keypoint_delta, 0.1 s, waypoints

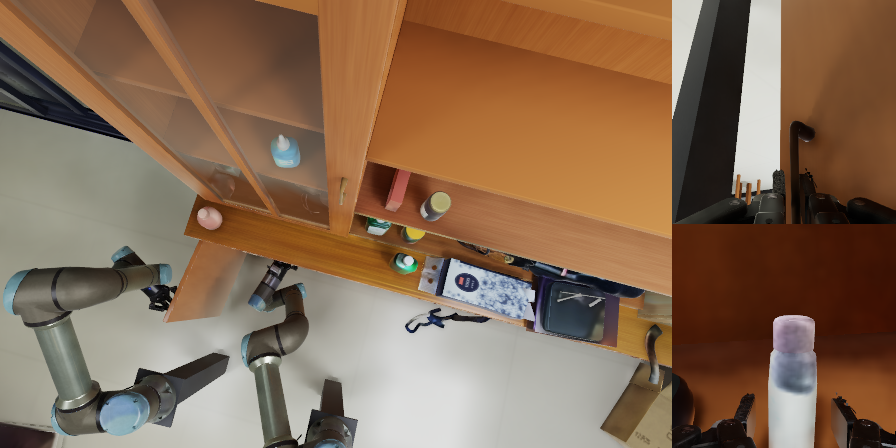R -182 1879 253, 50 18 85, 86 0 -50, 54. L -638 1725 -31, 52 54 -67, 79 0 61, 12. Camera 1919, 0 98 18, 100 0 0

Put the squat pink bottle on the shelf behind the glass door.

R477483458494502502502503499 L500501500495500497503500502
